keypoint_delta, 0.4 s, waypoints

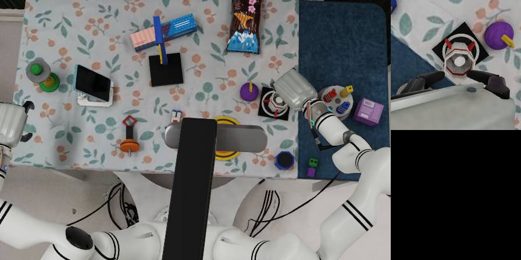R 256 1337 363, 1 100 2, -65 0 76, 31, tips -4 75 130, -2 128 136, -12 91 82, -30 90 78, -49 95 76. L -448 1265 277, 30 93 22, 11 -26 96, 64, tips 16 56 135, 17 137 142, 22 87 83, 39 88 76, 57 95 71. Camera 1449, 0 98 20, 100 0 0

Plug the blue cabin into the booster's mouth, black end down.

R516483412534496533522492539t500501500i500499500 L501501501500498504499500495t500501500i500500500m500500500
